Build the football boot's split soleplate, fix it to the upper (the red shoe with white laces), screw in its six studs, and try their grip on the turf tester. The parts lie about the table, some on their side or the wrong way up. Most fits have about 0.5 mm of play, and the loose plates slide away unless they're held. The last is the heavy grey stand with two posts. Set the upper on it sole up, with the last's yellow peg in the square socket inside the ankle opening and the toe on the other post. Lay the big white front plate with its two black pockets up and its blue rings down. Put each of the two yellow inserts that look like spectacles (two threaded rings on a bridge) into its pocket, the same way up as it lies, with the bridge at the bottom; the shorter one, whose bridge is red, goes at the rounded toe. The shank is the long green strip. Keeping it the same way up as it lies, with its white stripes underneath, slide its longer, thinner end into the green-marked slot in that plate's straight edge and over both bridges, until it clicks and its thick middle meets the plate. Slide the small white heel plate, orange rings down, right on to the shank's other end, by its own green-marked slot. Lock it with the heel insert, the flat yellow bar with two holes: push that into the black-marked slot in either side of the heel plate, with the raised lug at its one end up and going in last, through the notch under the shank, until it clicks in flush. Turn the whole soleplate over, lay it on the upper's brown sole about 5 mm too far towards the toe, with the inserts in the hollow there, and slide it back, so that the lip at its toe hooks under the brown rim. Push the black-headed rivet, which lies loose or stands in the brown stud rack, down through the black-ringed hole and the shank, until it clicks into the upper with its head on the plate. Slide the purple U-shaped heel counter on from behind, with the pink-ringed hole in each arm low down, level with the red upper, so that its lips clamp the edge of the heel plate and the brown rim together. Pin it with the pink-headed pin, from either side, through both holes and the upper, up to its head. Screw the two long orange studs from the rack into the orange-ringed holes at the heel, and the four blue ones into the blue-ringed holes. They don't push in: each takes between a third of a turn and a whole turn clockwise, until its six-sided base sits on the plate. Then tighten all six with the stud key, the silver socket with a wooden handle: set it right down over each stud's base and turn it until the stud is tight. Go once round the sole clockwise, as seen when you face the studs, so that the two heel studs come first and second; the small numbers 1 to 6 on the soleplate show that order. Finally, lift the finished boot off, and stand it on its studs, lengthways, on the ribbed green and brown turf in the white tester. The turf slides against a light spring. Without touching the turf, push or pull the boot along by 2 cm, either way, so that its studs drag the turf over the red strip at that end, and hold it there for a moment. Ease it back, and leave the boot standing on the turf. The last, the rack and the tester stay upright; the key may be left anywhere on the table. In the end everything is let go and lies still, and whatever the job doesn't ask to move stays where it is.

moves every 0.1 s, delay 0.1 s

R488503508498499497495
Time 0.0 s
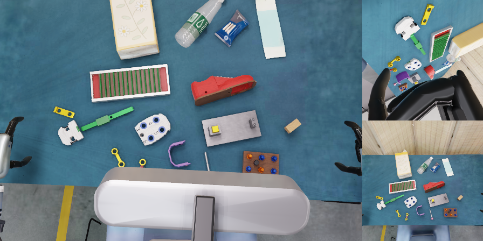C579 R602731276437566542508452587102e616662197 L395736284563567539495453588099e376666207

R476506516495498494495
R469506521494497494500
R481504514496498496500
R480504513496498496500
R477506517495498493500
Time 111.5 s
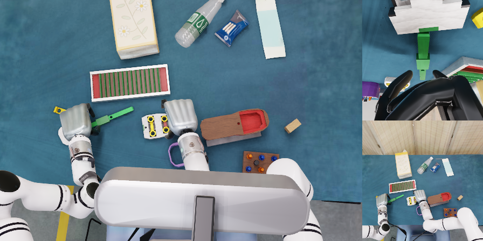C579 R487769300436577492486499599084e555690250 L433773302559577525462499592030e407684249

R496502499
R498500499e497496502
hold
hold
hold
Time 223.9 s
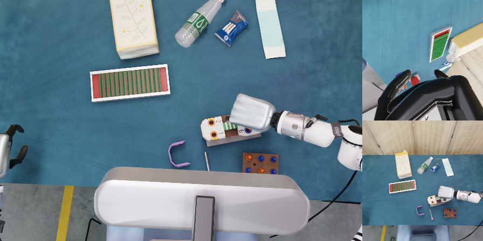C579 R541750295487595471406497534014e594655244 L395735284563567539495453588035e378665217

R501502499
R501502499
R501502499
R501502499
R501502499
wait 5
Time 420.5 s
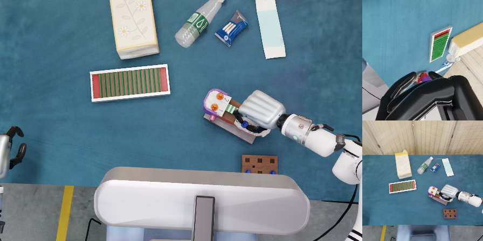C579 R544753294461582458427500568014e589652247 L395736283563567540495453588017e377666214

R500500503
R500499503
R501499503
R501500503
R500500503
R500499503
R501499503
R501500503
R500500503
R500500503
R501499503
R501499503
R501500504
R502500506
R502500506
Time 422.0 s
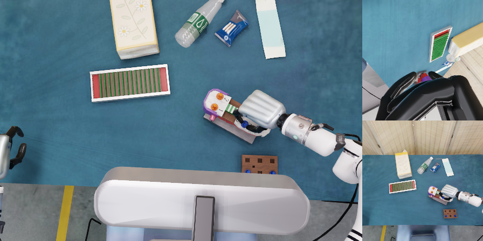C579 R544753294460581457427500568014e589653247 L395736283563567540495453588017e377666214

R502500505
R501500504
R501500503
R502500503
R502500504
R502500504
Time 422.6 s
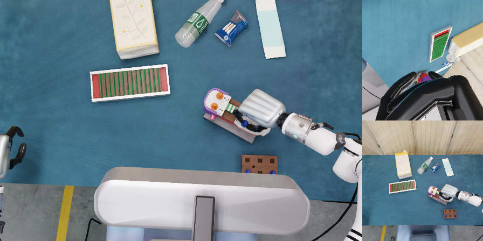C579 R544753294461581457427500568014e589653247 L395736283563567540495453588017e377666214

R502500504
R502500504
R502500503
R501500503
R501500503
R502500504
R502500504
R502499503501501500510
R501499503501501500510
R501499503500501500515
R499497500500500500514
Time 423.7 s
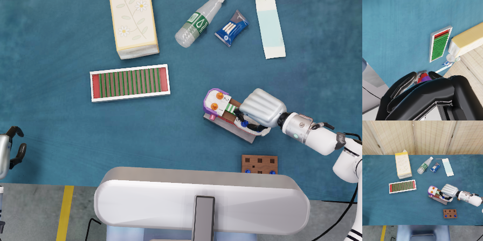C579 R545753295461582458427500569017e589653247 L395736283563567540495453588017e377666214

R498497499500500500509
R498498499
R498498500
R498498500
R498498500
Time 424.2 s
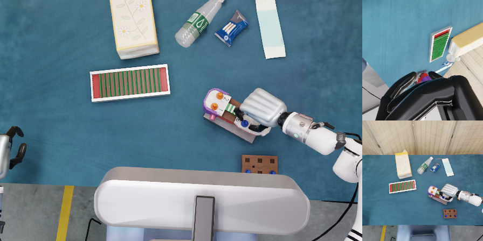C579 R545753295461582458428501569024e589652247 L395736283563567540495453588017e377666214

R498498500
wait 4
R500501500500498501500
R501502500501497501500
R501505497500498500483
R500505497499499500483
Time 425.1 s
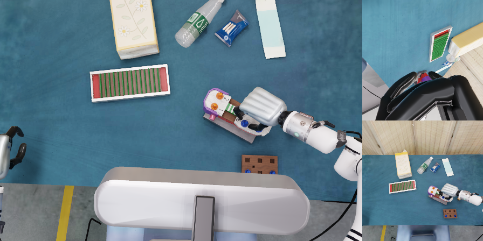C579 R544753296460582458426499568024e589653247 L395736283563567540495453588017e377666214

R500503499500500500491
R500502499
R500502499499505500500
R501503499499510500500
R501503499499514500500
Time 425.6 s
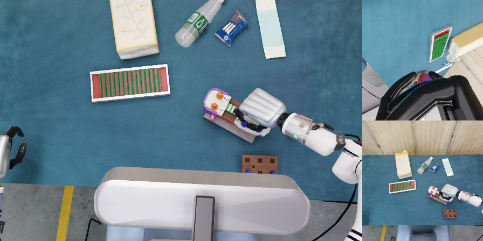C579 R544753295459582460429499570013e590653247 L395736283563567540495453588017e377666214

R501503499498517500500
R501503499498519501500
R502503499498520501500
R502503499498513501500
R502502499498505501500
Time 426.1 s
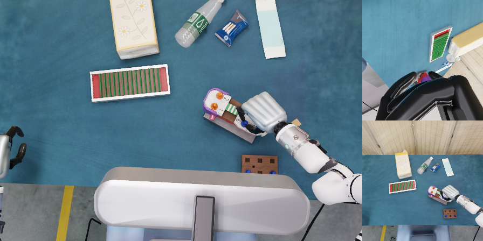C579 R544753295450582473451498587013e593652244 L395736283563567540495453588017e377666214

R501502499
R501503499
R501503499
R501502499
R501502499
R501502499
R501502499
R501502499
R501502499
R501502499
R501502499
R501502499499508500500
R500502499499516500500
R500502499499521501500
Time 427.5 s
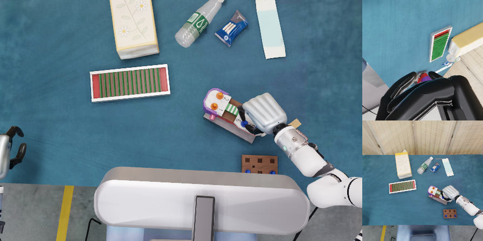C579 R544753295447582478459499591013e593653244 L395736283563567540495453588017e377666214

R500501499499521501500
R500501499499521501500
R500501499499520501500
R500501499499520501500
R500501499499520500500
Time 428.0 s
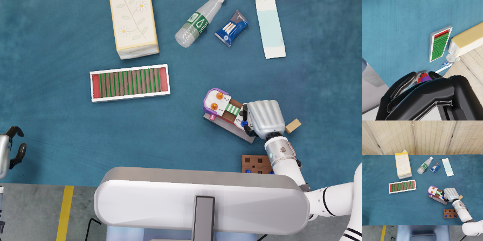C579 R544754295442582495490499600013e589658248 L395736283563567540495453588017e377666214

R500501500500520500500
R500501499500520500500
R500501499499512500500
R500501499499504500500
hold
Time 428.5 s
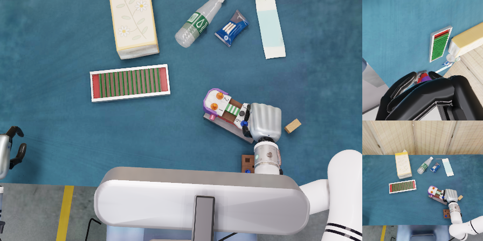C579 R544754295443581513521500598013e580667252 L395736283563567540495453588017e377666214

hold
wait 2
R500501499500508500500
R499501499500516500500
R499501499500519500500
R499501499500519500500
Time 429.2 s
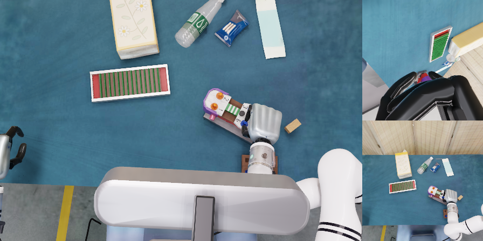C579 R544754295446581521535499594013e575671253 L395736283563567540495453588017e377666214

R499501499499519500500
R499501499499519500500
R499501499500518500500
R500501499500518500500
R500501499499517501500
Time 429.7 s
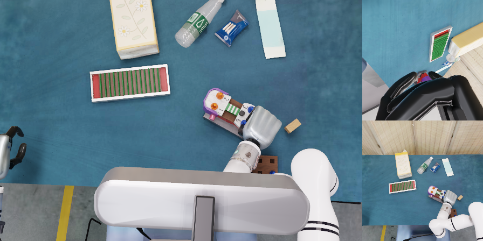C579 R544754295456581538564499577013e563679255 L395736283563567540495453588017e377666214

R499501499499517501500e475500502
R499501499500510500500e482497502
R499501498
hold
hold
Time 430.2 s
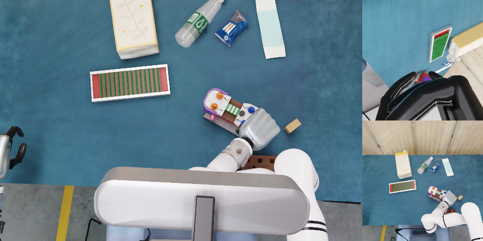C579 R544754295463581545577500564013e555680255 L395736283563567540495453588017e377666214

hold
R500501500500508500500
R500501501499516500500
R499501500499519501500
R499501500500519501500
R499501500500519500500e469493498
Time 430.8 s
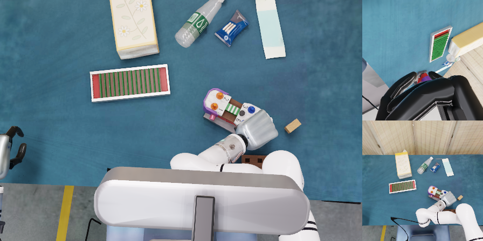C579 R544754296473581552589500546013e548681255 L395736283563567540495453588017e377666214

R499501500500519500500e466490497
R499501500500511501500
R499501500500503501500
hold
hold
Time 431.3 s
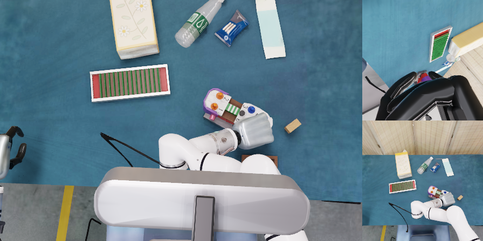C579 R544754296484581556596500527013e539679254 L395736283563567540495453588017e377666214

R499500500500500500516
R500498499500500500516
R501482500500499501509
R504463502501498501505
R514463506502491501500e529462514
R520474506502485502500e540461512
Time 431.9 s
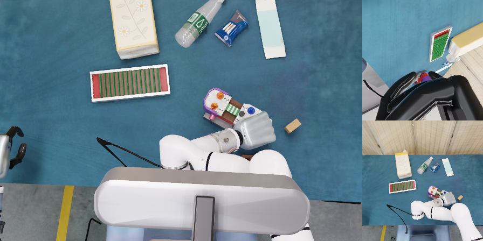C579 R543747295479581554594503533020e544674256 L395736283563567540495453588017e377666214

R525481505502483502505
R523482507503482503505
R522482508503482503505
R522481509503482504500e545465493
R522482508503482504505e546463487
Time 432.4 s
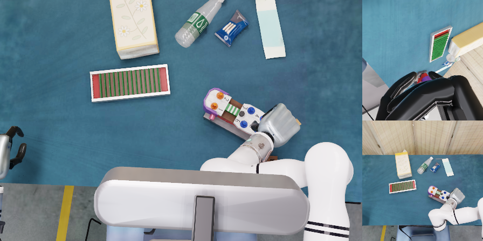C579 R552740295460579546581507559021e564660258 L395736283563567540495453588017e377666214

R523481508503482503500
R521483507503482503500
R521483507503482503500
R521486504503482503500
R521487503503482503500
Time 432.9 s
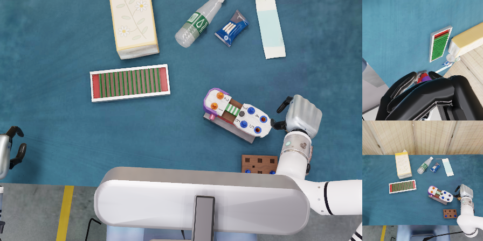C579 R562733297439574528553511584023e589643244 L395736283563567540495453588017e377666214

R521492498503481502500
R521494495503481501500
R518506485503483499500
R515516479503484497500
R509515483502490498500
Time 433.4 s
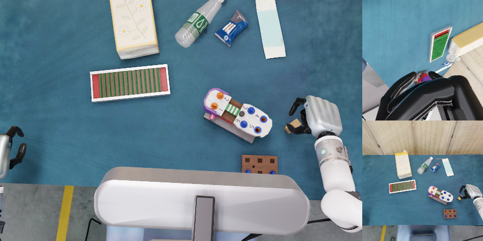C579 R570733292431572510523509597023e605636224 L395736283563567540495453588017e377666214

R505515484502495497500
R501520481503496496500
R500525476502497496500
R501515487502498497500
R501514487502498498500
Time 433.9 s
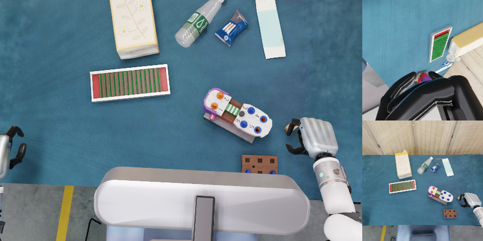C579 R571744281434575504514507599023e611648218 L395736283563567540495453588017e377666214

R502519483503497496500
R501526476503498496500
R501515487503499497500
R501515487502499497500e501520496
R502518485503498496500e500524494
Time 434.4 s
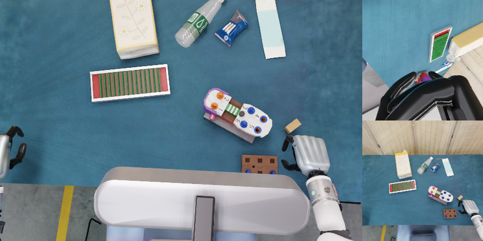C579 R570754272438578504511504599023e613661214 L395736283563567540495453588017e377666214

R500522480502497497500
R500515486503498497500
R500513491503499498500
R500512494502499499500
R500510496
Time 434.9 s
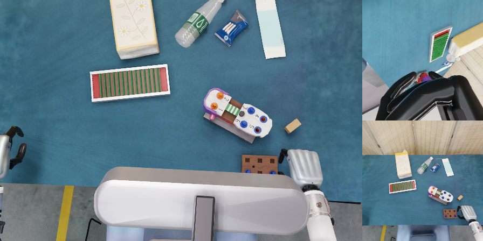C579 R570763264441580503508502600023e613671210 L395736283563567540495453588017e377666214

R500507498502499498500
R500506498
R501505498
R501504499
R501504499
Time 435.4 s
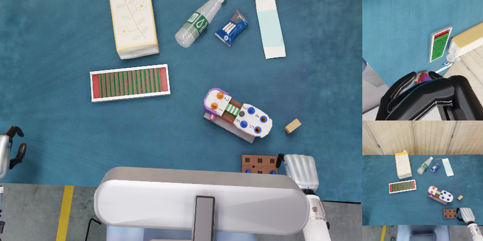C579 R569768261442581503507501600023e612676209 L395736283563567540495453588017e377666214

R501504499
R501502500502499499500
R501499502
R501497503
R502497503
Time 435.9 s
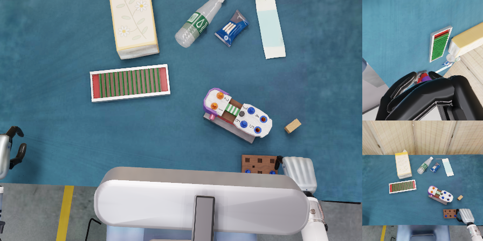C579 R569771260442582503506501600023e612679208 L395736283563567540495453588017e377666214

R502497503
R501498502
R502499501
hold
hold
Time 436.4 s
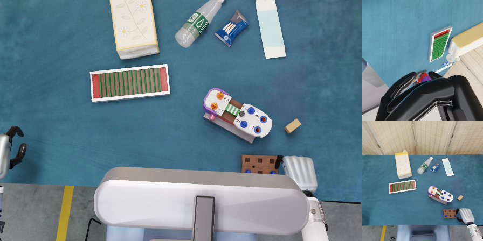C579 R569770261443582504506500600023e612679208 L395736283563567540495453588017e377666214

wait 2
R499505500
R497509500499501500500
R495511500
R496507501
R497506500
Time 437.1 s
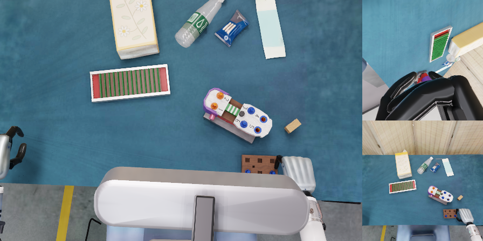C579 R569773261443582504507500600023e611681208 L395736283563567540495453588017e377666214

R496507500
R496508500
R496506500
R497503500500500500489
R497502500500500500489
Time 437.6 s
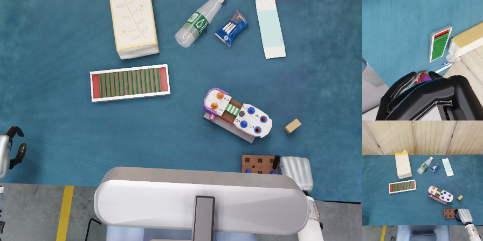C579 R568776261443582504507500600023e610683208 L395736283563567540495453588017e377666214

R497502500500500501480
R498502500500500501485
R498501500500500500491
R498501499499500500491
R498501499499500500491
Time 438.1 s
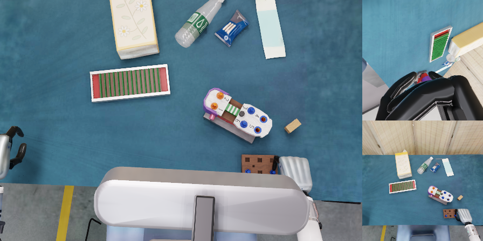C579 R568776261443582504507500600013e610684208 L395736283563567540495453588017e377666214

R498501499
R498501500
R499501500
hold
hold
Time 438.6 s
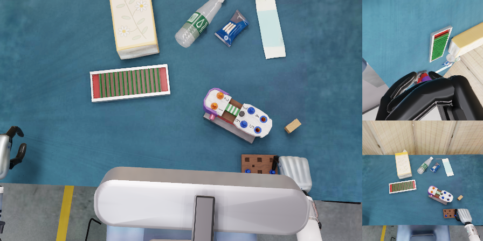C579 R568776261443582504507500600013e610684208 L395736283563567540495453588017e377666214

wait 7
R500498499
R501495499
R503492500
R505491501
R504485502
R503479502
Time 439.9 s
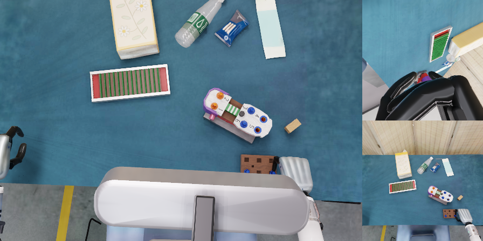C579 R567774260443582502507502600013e611680208 L395736283563567540495453588017e377666214

R501463507502497500491
R499451512502493500491
R498446516502491499491
R496446517501490499491
R494456520501486499491
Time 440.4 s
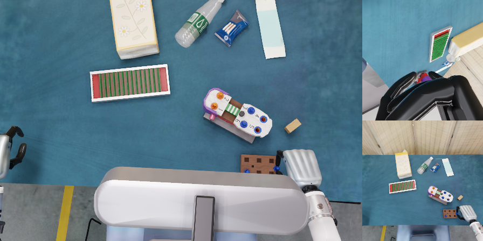C579 R565753264442581497496501600013e614662212 L395736283563567540495453588017e377666214

R493466524502483499491
R491478525502481498491
R490486525502481498491
R489493524501481498491
R489496524502480498491
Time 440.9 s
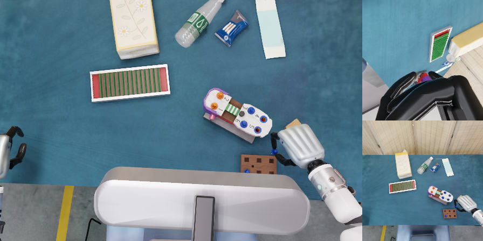C579 R561741273444581482471501596013e610641218 L395736283563567540495453588017e377666214

R489499524502480499491
R488502523502480499491
R487506521502481498491e486508528
R488507517502483499491e485510527
R489506513501486500491
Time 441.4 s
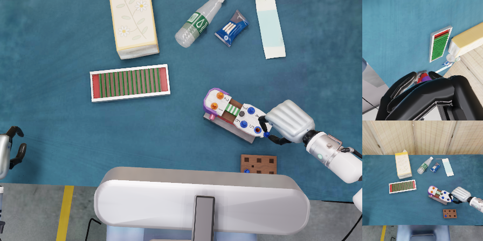C579 R557743286453581465441501581013e605642228 L395736283563567540495453588017e377666214

R493503507501491500491
R495505503501495500491
R497507502501497500492
R496507501
R496505501500497501492
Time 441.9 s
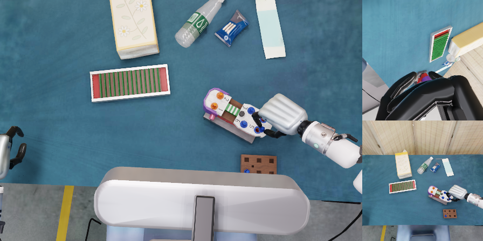C579 R555746290458582461433501574013e601647235 L395736283563567540495453588017e377666214

R497505502500497501492
R497505502501497500492
R496505501
R497502501
R498499500
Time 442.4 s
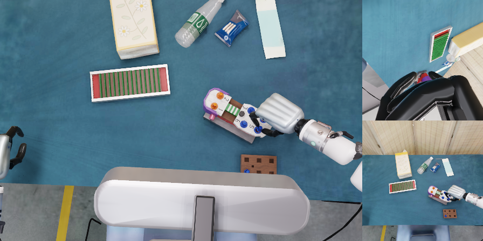C579 R554749291459582460431501572013e601650236 L395736283563567540495453588017e377666214

R499498500
R499498500
R499498500
R498498499
hold
hold
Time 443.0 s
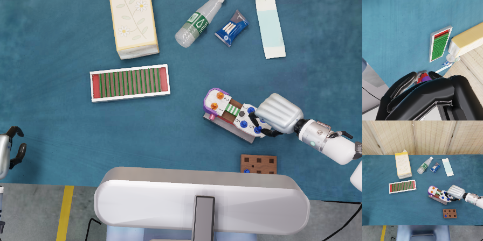C579 R553749291459582460431500572013e600650237 L395736283563567540495453588017e377666214

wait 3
Re489497511
Re478494521
hold
hold
R499498503
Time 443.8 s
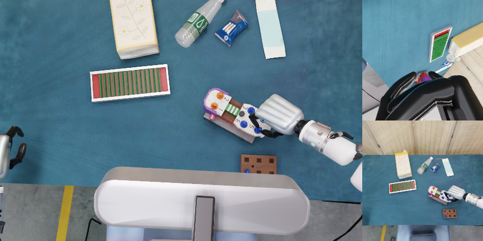C579 R554750290459582459431501572013e596649241 L395736283563567540495453588017e377666214

R500498503
R500499502
hold
hold
hold
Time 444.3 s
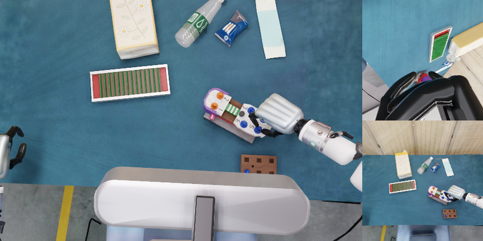C579 R554749291459582460430500572013e595649242 L395736283563567540495453588017e377666214

hold
hold
R500501501497499498492
R501503501493499495492
R501504501492499493492
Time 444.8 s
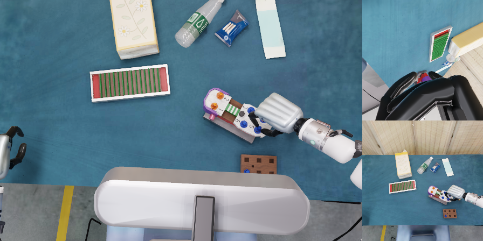C579 R553749291459581458431502572013e594648242 L395736283563567540495453588017e377666214

R503504501493500493492
R502503501491500490492
R502502501488499486492
R500501502489498486492
R501501503491498487492
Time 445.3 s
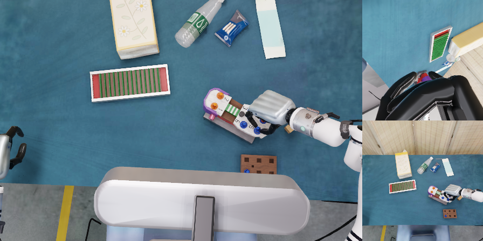C579 R553751291472576442433528569013e583641248 L395736283563567540495453588017e377666214

R500502502495499493492
R499502503499498497492
R500502501
R498500501
R499500500505500506492
